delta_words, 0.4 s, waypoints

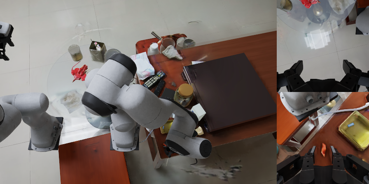R 156 1139 253, -33 91 25, 60 0 80, 30. L -683 890 686, -2 100 0, -1 0 -100, 85. Camera 1260, 0 89 45, 100 0 0

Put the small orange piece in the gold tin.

R down 5 near 2 cw 1 L right 0 open 1
